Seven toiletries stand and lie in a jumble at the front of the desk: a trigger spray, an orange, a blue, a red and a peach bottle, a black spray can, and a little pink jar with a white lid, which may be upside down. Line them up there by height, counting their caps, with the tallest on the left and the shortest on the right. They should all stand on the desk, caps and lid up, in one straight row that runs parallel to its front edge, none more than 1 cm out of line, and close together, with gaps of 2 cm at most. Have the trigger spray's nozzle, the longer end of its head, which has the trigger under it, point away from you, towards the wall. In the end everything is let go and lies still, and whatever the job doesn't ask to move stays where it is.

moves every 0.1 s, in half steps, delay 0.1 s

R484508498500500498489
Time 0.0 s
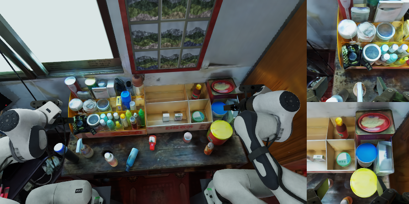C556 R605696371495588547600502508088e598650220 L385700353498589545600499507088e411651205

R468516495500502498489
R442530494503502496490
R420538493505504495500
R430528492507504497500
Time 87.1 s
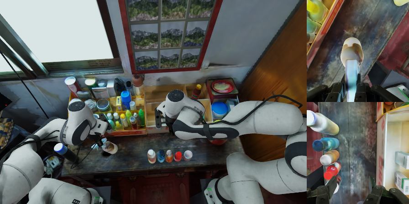C556 R526739356501600500493500600062e618626296 L426741337503599490552490415019e393630235

L539490483518562499490
L537490483518562501490
L533488484518562503490
L530488486518562503490
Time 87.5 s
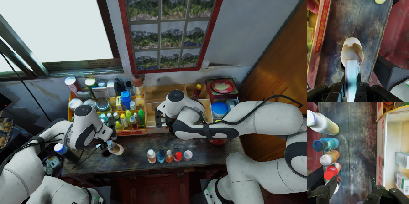C556 R526739356501600500493500600062e618626296 L434740335502600494526494404019e389631234

L530490488518562505490
L530490490518562505490
L532490490518562505490
L532490490518562505490
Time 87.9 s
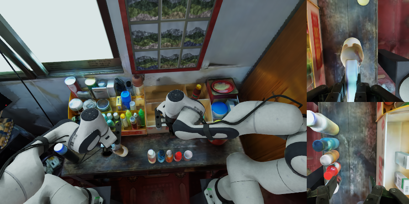C556 R526739356501600500493500600062e618626296 L440740334500600499498499400019e386631234

L532490488515562506490
L532490488515562506490
L532492490515562508490
L533492493515564508490
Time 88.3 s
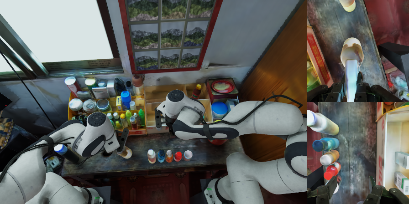C556 R526739356501600500493500600062e618626296 L447739332499600503470503405019e383631236

L535492495515564508490
L537494495513562510490
L539496497513562510490
L541500498512562512490
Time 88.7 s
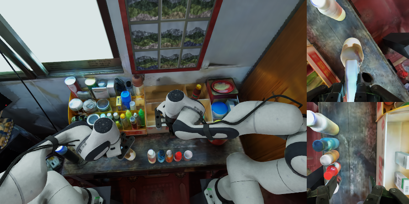C556 R526739356501600500493500600062e618626296 L454738330497600509444506417019e381631238

L544500500510562514490
L546502501510562514490
L550502503510562516490
L552502505510562516490
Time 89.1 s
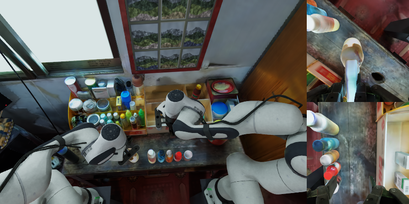C556 R526739356501600500493500600062e618626296 L460739329496599513425506434019e381630242

L554504506510562516490
L556508504508562517490
L558514504508560517490
L558520504508560517490
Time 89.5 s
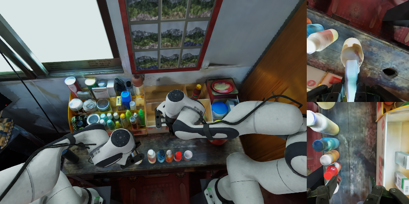C556 R526739356501600500493500600062e618626296 L468740327495598518410503457019e384627247

L541516508508544515490
L533522511506540513490
L525524512506536513490
L520524513507534511490
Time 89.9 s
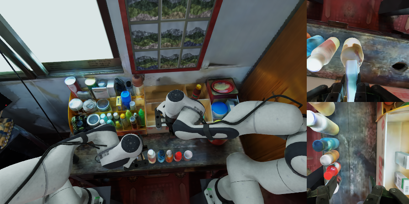C556 R526739356501600500493500600062e618626296 L476745327492597521402497479019e391624254

L519520511507530509490
L515516510505524507490
L510512512505518505490
L508510511505514505490
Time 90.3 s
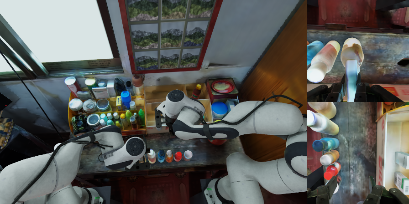C556 R526739356501600500493500600062e618626296 L478749327492597523401495487019e395623257

L506510513505514505490
L506510513505512505490
L506508513506510503490
L504502515506508503490
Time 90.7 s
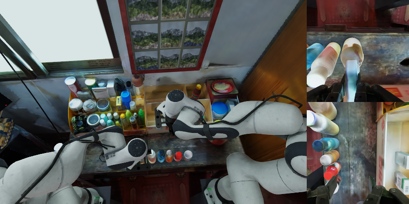C556 R526739356501600500493500600062e618626296 L479752326492597523401494490019e398623259

L500498514506508503490
L498496514506506503490
L496496514506506503490
L496496514506506503490
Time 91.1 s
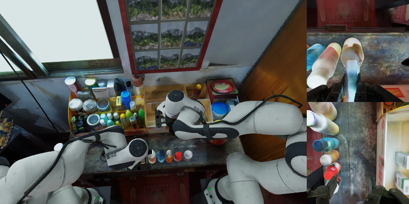C556 R526739356501600500493500600062e618626296 L480752327491597523401493491019e399623260

L496496512504504501490
L499496508
L497498506
L497498506
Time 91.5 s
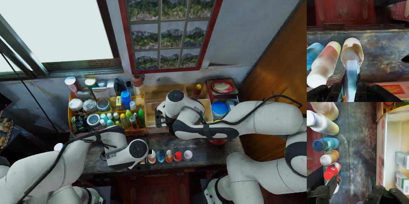C556 R526739356501600500493500600062e618626296 L480752328491596525400493493019e399623260

L497498504
hold
hold
hold
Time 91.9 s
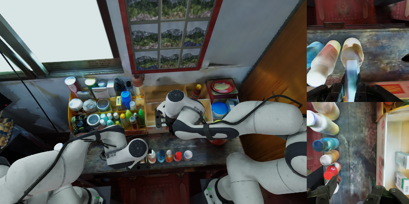C556 R526739356501600500493500600062e618626296 L480751328491596525400493493019e399623260

hold
L498498498500500500522
L498498498500500500522
L498498498500500500522
L498498498500500500512
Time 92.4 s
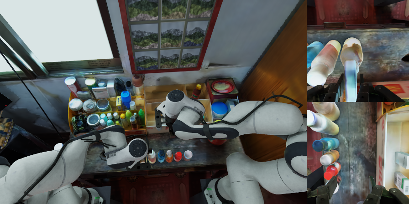C556 R526739356501600500493500600062e618626296 L480751328492596525400493493035e399623260

L499482492
L500464488
L494436483500496500500
L487414476498492500500
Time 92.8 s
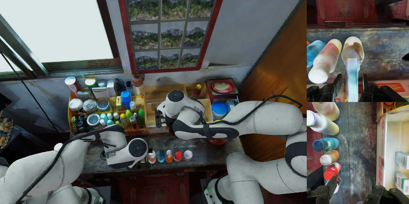C556 R526739356501600500493500600062e618626296 L480749329492596526400494493041e397623259

L454406471495484495500
L422406469493476491500
L399428472492474489540
L391450472490474488540
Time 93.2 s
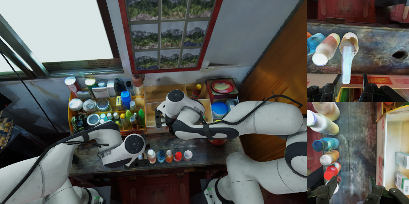C556 R526739356501600500493500600062e618626296 L475736329490596526402495483042e387626252

L389470470490474486540
L417488472491482491532
L419494474491482491519
L417498476491478491506
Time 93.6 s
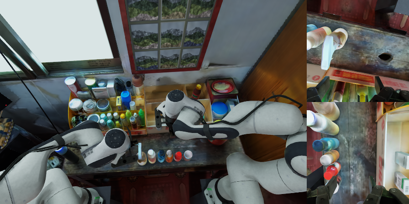C556 R526739356501600500493500600062e618626296 L461730329492597523405499469085e374633241

L406498479490474488500
L426498479492480489500
L426498477492478489500
L422498477492476489500
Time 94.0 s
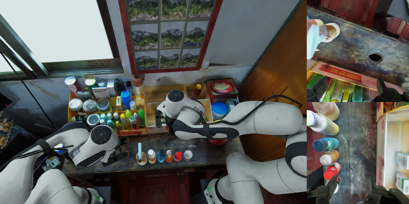C556 R526739356501600500493500600062e618626296 L448728329492598520409501458088e367639233

L412500477490470486500
L406498481490466486500
L404498482492466487500
L407498483494468487500e483580423
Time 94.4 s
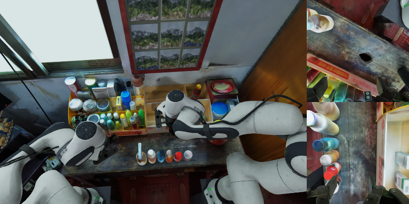C556 R526739356501600500493500600062e618626296 L433727329493599515419503442088e364648223

L407500483494468487500e492576428
L405500485493468489500
L407500487495468491500
L407500489495466493500
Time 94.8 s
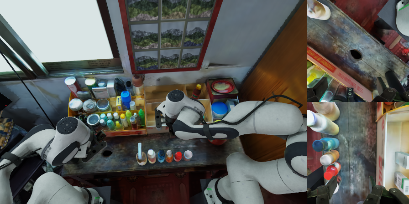C556 R526739356501600500493500600062e618626296 L421726329496599511429505430088e365654215

L405500488495466493500
L405500488493466493500
L404498490493468493500
L404494490493468493500e528516474
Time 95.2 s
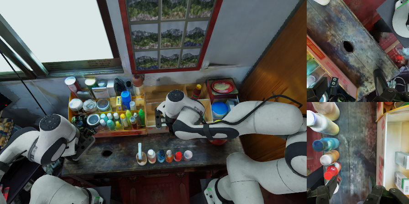C556 R526739356501600500493500600062e618626296 L404726329497600508446505416088e371659208

L404492492493470495500e525508481
L432490492495478495500
L434492493495480495500
L428494494492478497500
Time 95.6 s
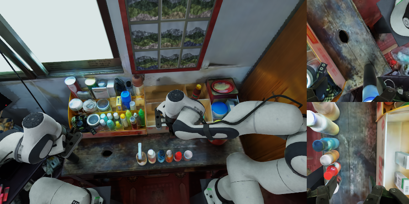C556 R526739356501600500493500600062e618626296 L392725329499600506458505409088e375660205

L420498493490476497500
L410500493490474497500
L412504496488476498500
L424506497488480498500
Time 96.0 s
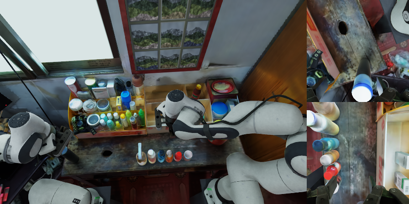C556 R526739356501600500493500600062e618626296 L381725329500600506468506405088e378659204

L437510499488484500500
L447514501490490501500e500462530
L455514502492492501500e496468528
L465514505494494499500
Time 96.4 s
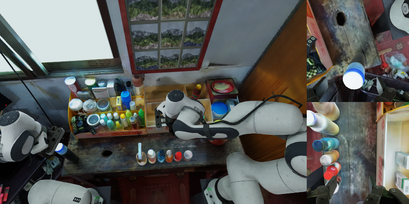C556 R526739356501600500493500600062e618626296 L371726328501600503477503403088e380656205

L477510505494494499500
L485512504
L489514505
L491518505
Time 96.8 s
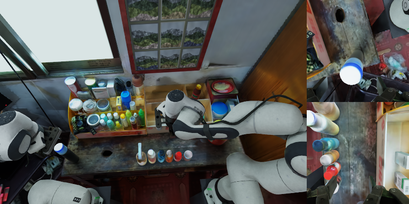C556 R526739356501600500493500600062e618626296 L368728328501600502479502402088e379655207

L491522505
L493524503496496501500
L496522501
L500518500e497492510
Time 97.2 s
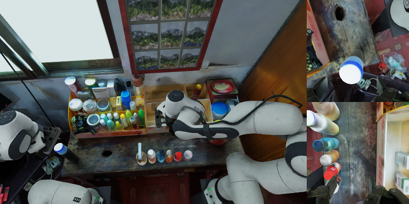C556 R526739356501600500493500600062e618626296 L366730329501600501480501402088e379654208

L500514500e497494506
L504512501
L506510501
L508510501
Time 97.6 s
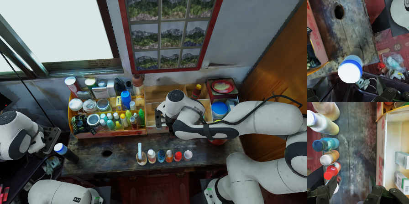C556 R526739356501600500493500600062e618626296 L366730329501600501481501402088e379653208

L506508503
L506506503
L502502502
hold
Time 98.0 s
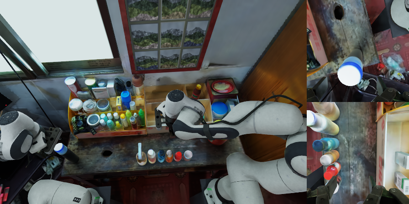C556 R526739356501600500493500600062e618626296 L367732329501600500481500402088e379653208

hold
hold
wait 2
L499518504
L501538508
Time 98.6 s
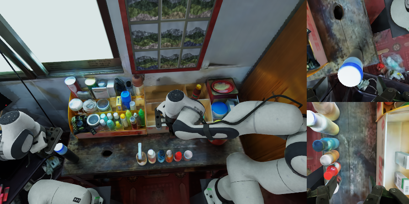C556 R526739356501600500493500600062e618626296 L367732329500600500481500402088e379652209

L503554507
L507564505496500499500
L508562501
L506558499
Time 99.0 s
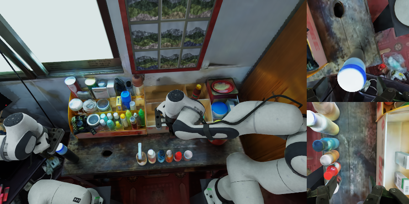C556 R526739356501600500493500600062e618626296 L367739330500600500481500402088e378650211

L504540499
L505524497e491496507
L505510497e492502501
L504504499
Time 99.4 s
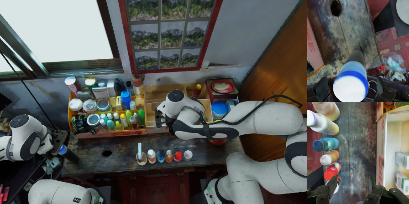C556 R526739356501600500493500600062e618626296 L367744330500600498481498402088e378648214

L504504499
L504502499
L504502499500500500460
L504502499500500500460
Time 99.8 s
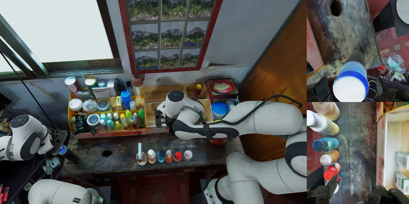C556 R526739356501600500493500600062e618626296 L367744330500600498481498402087e377648214

L504502499500502500460
L502500498500502500460
L502500498500500500460
L502500498500500500460
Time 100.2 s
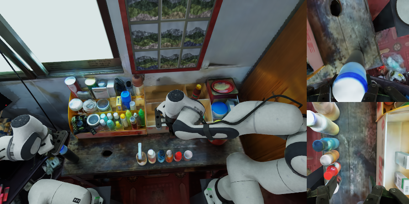C556 R526739356501600500493500600062e618626296 L367744330500600498481498402052e377648214

L502500498500500500460
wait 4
L506484499
L510468497
L537456497500498500490
L561444499
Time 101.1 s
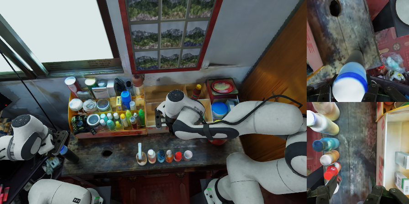C556 R526739356501600500493500600062e618626296 L368743330499600497481497402052e377649213

L585444498503494496490
L599450498503494496490
L595460497503494494490e480530483
L598466496503494494490e475524490
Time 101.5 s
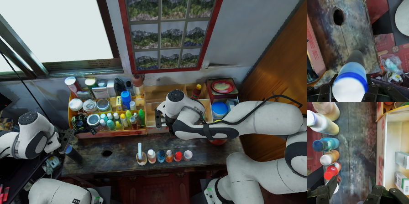C556 R526739356501600500493500600062e618626296 L378739330498600497483497401052e376651212

L600468496503492494490
L606468495501492494490
L577472495501494494490
L577472495501494496490
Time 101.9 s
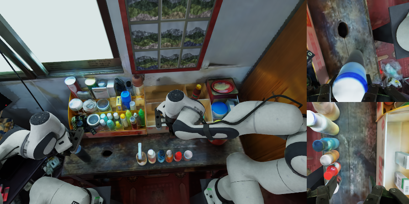C556 R526739356501600500493500600062e618626296 L392736329498600498487498401052e372653212

L583472496501494494490
L598472496501492494490
L577474497501496496490
L581476497501494496490e478488527
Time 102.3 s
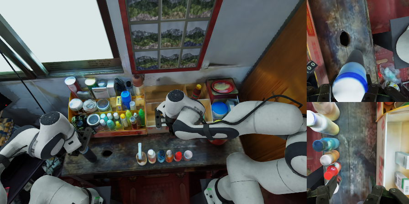C556 R526739356501600500493500600062e618626296 L404735328498600499491498400052e369652214

L587476498499494494490e481480534
L601476498499492494490
L583478502499496494490
L584478506499494496490
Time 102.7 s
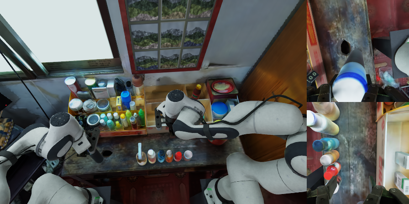C556 R526739356501600500493500600062e618626296 L415733327498600499494499400052e366651217

L590480509497494495490
L604480509497492495490
L583480512496494497490
L589482513496494497490
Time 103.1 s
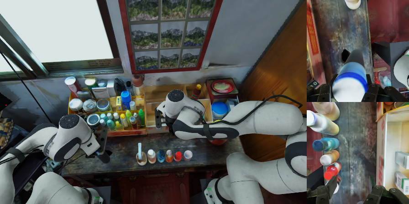C556 R526739356501600500493500600062e618626296 L426733326499600501498501400052e365648222

L595482514494494497490
L609482512494494497490
L589482513494496497490
L595488512494496497490
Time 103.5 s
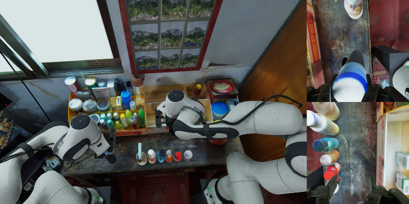C556 R526739356501600500493500600062e618626296 L436733325499600501501501400052e367643228

L601494512494494497490
L604496511494494497490
L608506509494494497490
L606514509494494497490
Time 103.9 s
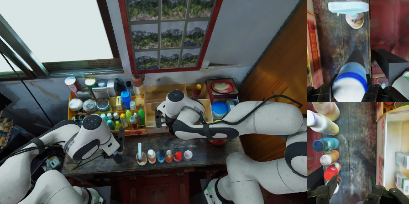C556 R526739356501600500493500600062e618626296 L447734325499600501504501400052e371636235

L594516509494496497490
L578522509494496497490
L565524509492498497490
L557522510492498497490
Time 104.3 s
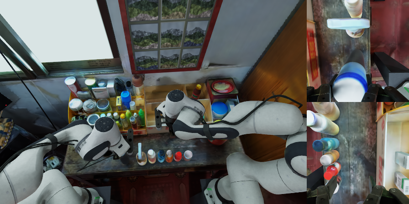C556 R526739356501600500493500600062e618626296 L455738325498600501506501400052e376631242

L551520509495498495490
L545510508495498495490
L541506508495498495490
L540506506495498495490
